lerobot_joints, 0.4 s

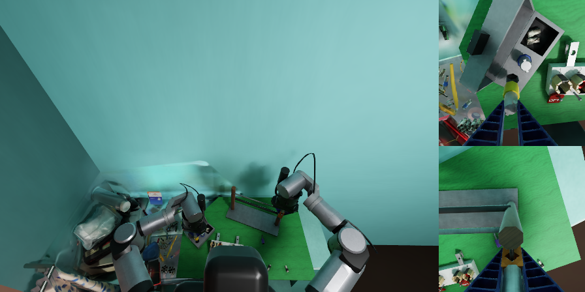R joints -93 -71 68 -83 -96 91 -32, 447 -285 279, 13 -5 -99, -36 -93 0, 22. L joints -77 56 -60 -100 85 93 37, 371 154 174, 0 0 -100, -15 -99 0, 18. Camera -65 0 1267, 71 3 -71, 2 -100 -2
{"right_j1.pos": -93.0, "right_j2.pos": -71.1, "right_j3.pos": 68.5, "right_j4.pos": -83.4, "right_j5.pos": -96.0, "right_j6.pos": 91.3, "right_j7.pos": -32.4, "right_grip.pos": 21, "left_j1.pos": -76.5, "left_j2.pos": 55.7, "left_j3.pos": -60.3, "left_j4.pos": -99.8, "left_j5.pos": 84.8, "left_j6.pos": 92.5, "left_j7.pos": 36.7, "left_grip.pos": 17}

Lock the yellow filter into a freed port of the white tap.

{"right_j1.pos": -95.2, "right_j2.pos": -71.0, "right_j3.pos": 72.1, "right_j4.pos": -82.2, "right_j5.pos": -97.5, "right_j6.pos": 89.7, "right_j7.pos": -33.3, "right_grip.pos": 0, "left_j1.pos": -80.5, "left_j2.pos": 57.3, "left_j3.pos": -63.1, "left_j4.pos": -100.1, "left_j5.pos": 88.2, "left_j6.pos": 91.3, "left_j7.pos": 36.2, "left_grip.pos": 0}
